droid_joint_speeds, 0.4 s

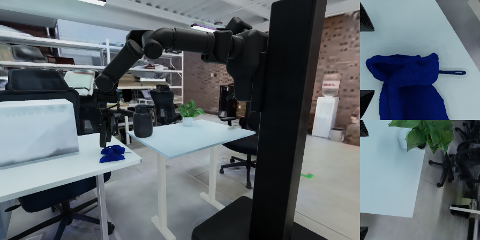R joints 25 -11 -32 -156 -2 71 42, 376 -332 220, 80 21 -56, 26 -96 2, 108. L joints 75 111 26 -54 -14 -37 -26, 343 660 47, 7 12 -99, -86 50 0, 80. Camera -569 879 354, 78 -59 -20, -60 -80 0

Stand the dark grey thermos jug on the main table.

[0.00, 0.00, 0.00, 0.00, 0.00, 0.00, 0.00, 0.00, -0.45, -0.20, -0.03, -0.30, -0.30, -0.06, -0.21, 0.26]
